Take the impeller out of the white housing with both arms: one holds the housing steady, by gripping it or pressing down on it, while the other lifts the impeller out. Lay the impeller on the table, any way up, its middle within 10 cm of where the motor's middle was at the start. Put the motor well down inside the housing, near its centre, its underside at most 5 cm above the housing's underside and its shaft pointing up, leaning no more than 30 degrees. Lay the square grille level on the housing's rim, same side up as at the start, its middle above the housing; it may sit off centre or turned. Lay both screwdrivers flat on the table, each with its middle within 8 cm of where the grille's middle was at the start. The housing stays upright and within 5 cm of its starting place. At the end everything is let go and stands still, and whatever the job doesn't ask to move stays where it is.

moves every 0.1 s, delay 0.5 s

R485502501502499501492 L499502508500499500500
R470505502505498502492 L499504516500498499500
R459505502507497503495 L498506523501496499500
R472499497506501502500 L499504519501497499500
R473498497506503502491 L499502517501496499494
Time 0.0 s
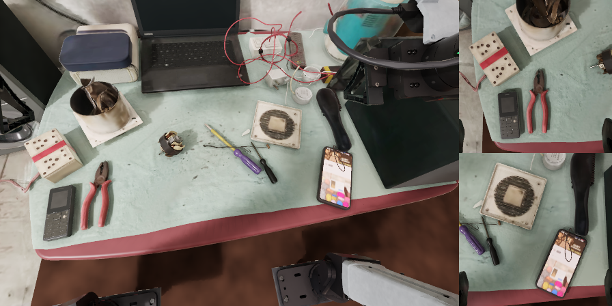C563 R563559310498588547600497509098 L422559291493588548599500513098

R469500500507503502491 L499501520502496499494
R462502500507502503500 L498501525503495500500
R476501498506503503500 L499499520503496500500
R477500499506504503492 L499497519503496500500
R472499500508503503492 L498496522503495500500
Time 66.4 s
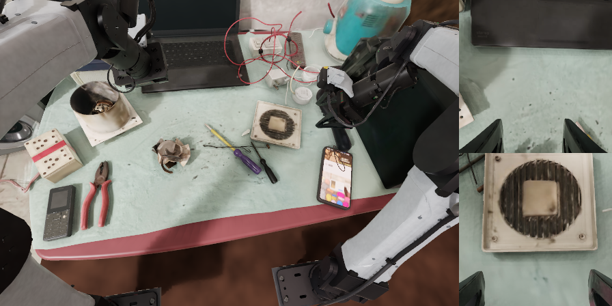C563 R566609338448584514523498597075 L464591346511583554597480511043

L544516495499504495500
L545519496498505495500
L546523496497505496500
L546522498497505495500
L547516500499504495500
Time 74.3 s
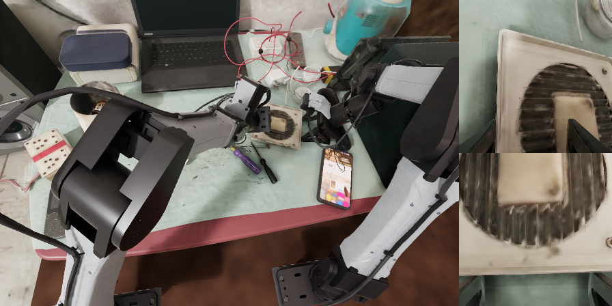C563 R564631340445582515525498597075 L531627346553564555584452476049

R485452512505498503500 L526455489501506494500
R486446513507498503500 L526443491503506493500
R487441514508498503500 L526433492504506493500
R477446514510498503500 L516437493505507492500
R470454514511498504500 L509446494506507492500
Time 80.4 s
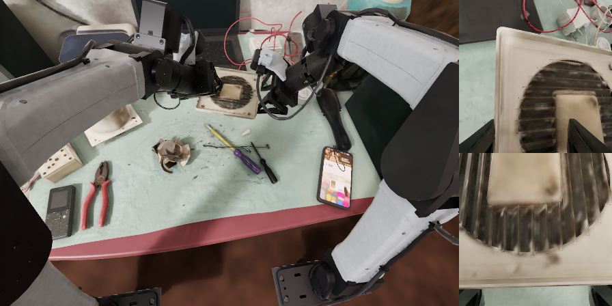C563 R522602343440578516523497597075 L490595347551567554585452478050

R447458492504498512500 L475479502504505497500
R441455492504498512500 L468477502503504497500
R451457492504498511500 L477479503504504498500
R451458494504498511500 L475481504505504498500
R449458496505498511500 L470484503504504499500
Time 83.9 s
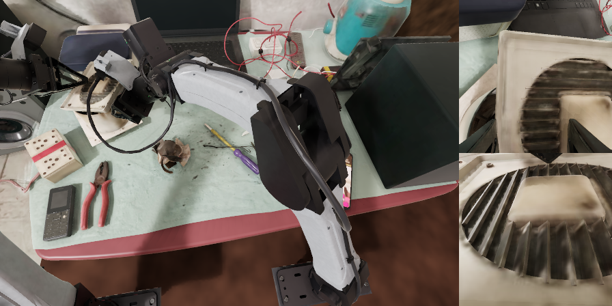C563 R439607337423561519523499597075 L411596345557562554582449473050

R529444495506503504495 L479497489499499507500
R530469488501506499500 L487505482496502507500
R538488483496510495500 L493501476496504509500
R530487492498509496500 L489499481498503509500
R532483495499511496495 L495496479500504511500
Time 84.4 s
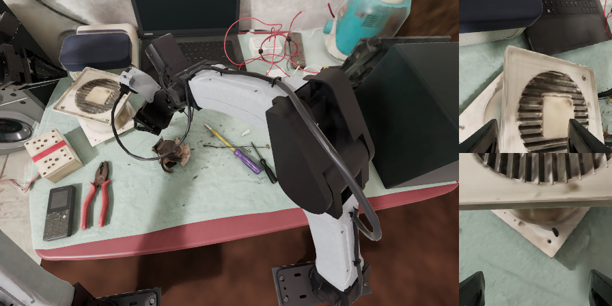C563 R453605335427565519527502596071 L405587345555563555583450474050

R535482493499513496495 L501500475499505512500
R542485488498515494500 L506503471498506512500
R532483494500512496500 L501505478498504511500
R532485495500513496495 L505508479498505511500
R536488493498514495495 L508511477498506511500
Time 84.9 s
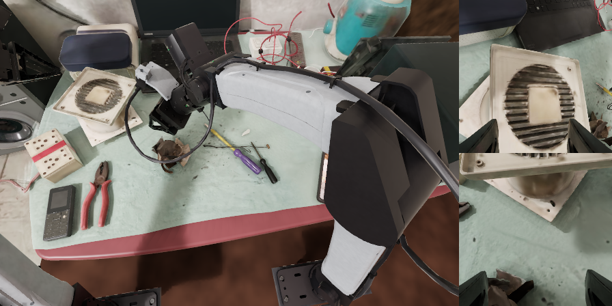C563 R465605328433572520534506594067 L408583339557564551582454467050

R544491489497515493500 L512511473497507512500
R532487495500512496500 L505510479497505511500
R532487495500512496500 L504509479498505511495
R536490492498513494500 L506511477498506511495
R543493488497515492500 L511512474497507512500
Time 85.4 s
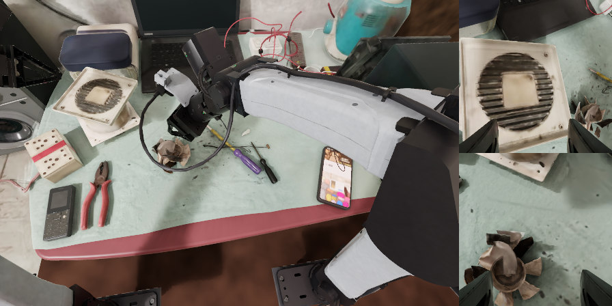C563 R480606322444580523548508588061 L416580330556567548582462457050

R531489495500512495500 L505510480497505511500
R531489495501512495491 L505510480498505511500
R536492492499513494491 L506512478497505511500
R544495488497515493500 L511513474497507512500
R532491494500512495500 L504511481497505511500
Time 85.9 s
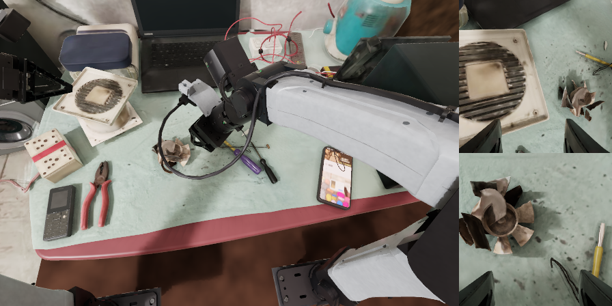C563 R494607316456587523560509580061 L426578322556570544579471447045

R532492494500512495495 L504511481497505511500
R536494491499513493495 L506513479496505511500
R544496487498515492500 L511513475496506512500
R532493494500512494500 L504512481496504511500
R532495493500512494495 L503511481497504511495
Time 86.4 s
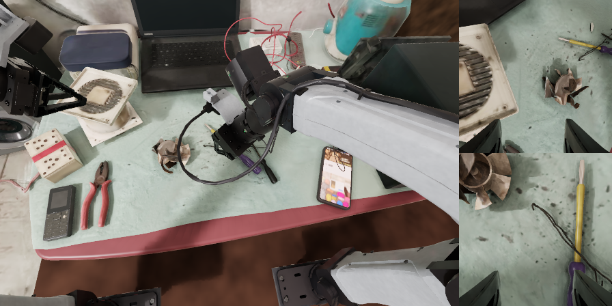C563 R506608312466591523570508571053 L434575315554573541575479438045

R535498491499512493495 L505514479496504511495
R539500488498513492500 L509514477495505512500
R531497493500511493500 L504512482496503511500
R522502495501510494500 L500513484495502510500
R517506497501509494500 L498516485494501509500
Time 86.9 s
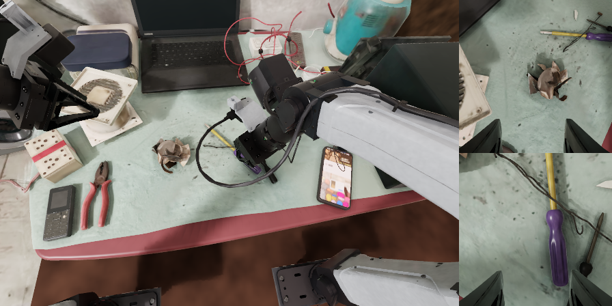C563 R520610306478596519580506560045 L444574308553576538569488429042

R515508497500509495500 L498516486494501509500
R512506501501508496500 L496515488495500509500
R511505501501507496500 L494514490495499509500
R509505501501507496500 L492515492494499508500
R509505501501506496500 L491516493494499508500
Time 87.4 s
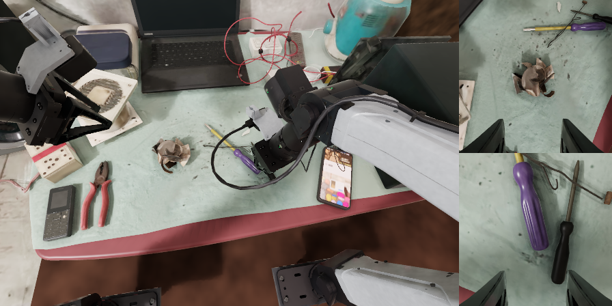C563 R529614301488598515586503551044 L451572301551578536563495422041

R509505501501506496500 L491517494494498507500
R509506501500506496500 L492516493494498507500
R508505502500505496500 L491515494494498507500
R506503502501504497500 L489515496494497507500
R506500503502503498500 L487516498494496506500
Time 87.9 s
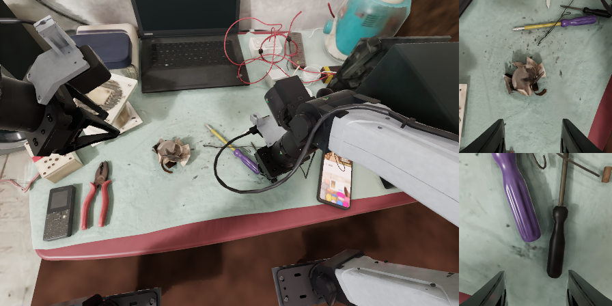C563 R531617300492599515589500545044 L455571298549580534559498419040

R505499503502503498500 L487516498493496506500
R505498504502503498500 L486516499493496506500
R504497504502503498500 L486516499494496506500
R504497504502503498500 L486515500494496506500
R504497504502502498500 L486515500494496506500
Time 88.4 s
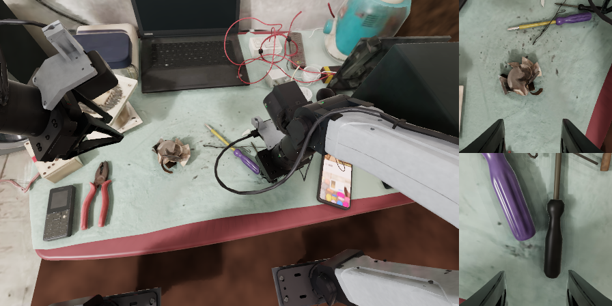C563 R532620299495599513590499543044 L456571296549580534557500418040

R504497504502502498500 L486515500494496505500
R504497504502502498500 L487515500494496505500
R504497504502502498500 L487515500494496505500
R504497504502502498500 L487515500494496505500
R504497504502502498500 L487515500494496505500
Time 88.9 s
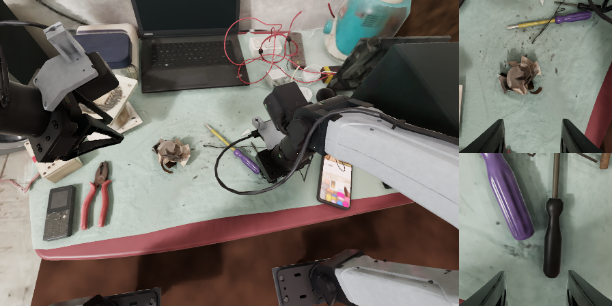C563 R533620299495599513590499543044 L456571296549581533557499418040

R503497503 L487515500494496505500
R502497503 L488514500494496505500
R501497503 L490512500495497504500
R500497502 L493509501496498502500
R500497502 L495507501497498501500
R500497502 L496506501497498500500
R500497502 L496505501
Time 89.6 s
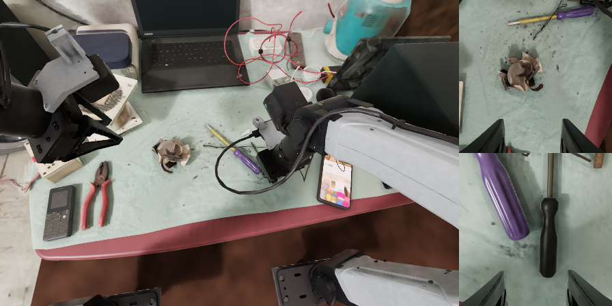C563 R533620300497599514591497542044 L455573296546583532558500419040

R500497502 L496505501
R500497502 L496505501
R500497502 L496505501
R499497502 L496505501
R499498502 L496505501
R499498502 L496505501
R499498502 L497503501
R499498502 L498502501
R499498502
R499498502
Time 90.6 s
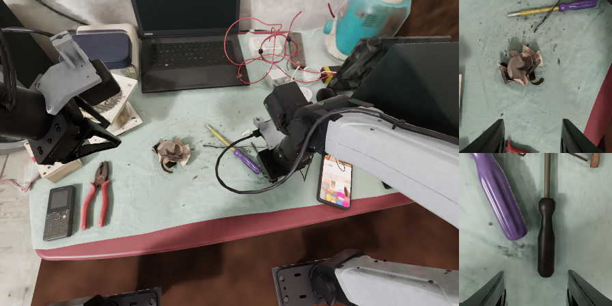C563 R534620300497599514591497541044 L454574296545584531559499419040

R504510500501501500494
R509523498500501500494
R511532493
R511537487496500498500
R506536489496498498500
R505536488495498498500
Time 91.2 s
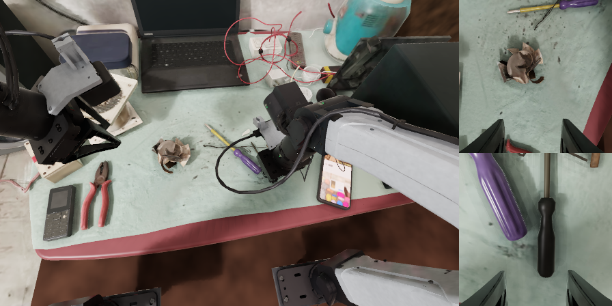C563 R534620302496598517592497540039 L454575296544584530559498419040

R504526489495498498500
R504517489495498498500
R504512489496498498462
R504512489496498498462
R505513488495498497484
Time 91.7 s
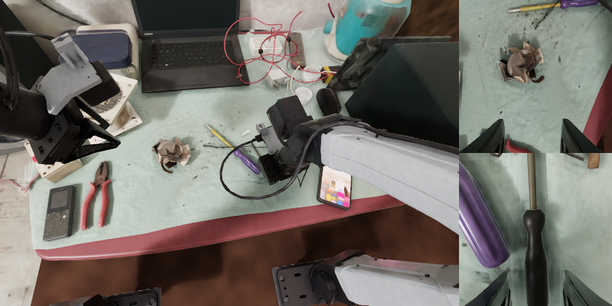C563 R536630302496598519593496538038 L454575296544585530560497420040

R505513488495498498484
R505513488495498498484
R505513487495498498490
R505513488495498498490
R510510476495498498490
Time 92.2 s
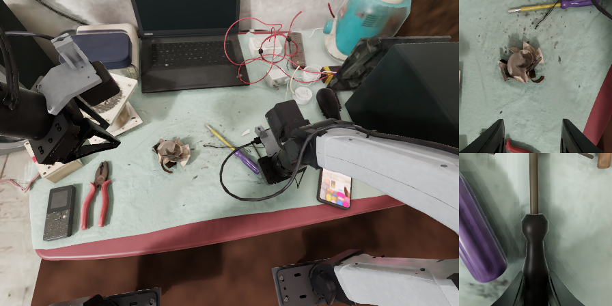C563 R535631302496598519592497538016 L453575296544585530560497420040

R514507465495498498490
R518502457495498498490
R518498456496498498490
R512483471497498499490
R506470485
R501464497
R501466521504494501490
R505473534504491501490
R509480539502488501490
